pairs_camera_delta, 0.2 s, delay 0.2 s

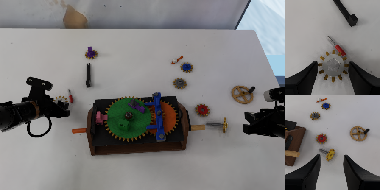R 304 52 545, -16 -16 97, 98 -17 13, 39. L -300 30 729, 19 -11 98, 95 27 -15, 55. Camera 683, 2 -52 -85

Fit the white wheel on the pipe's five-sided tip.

R: position x=+0 y=+0 z=+0 rotation rx=+0.0 ry=+0.0 rz=-0.1 grip=+1 | L: position x=-2 y=-4 z=-9 rotation rx=-0.3 ry=-0.7 rz=+0.2 grip=-9
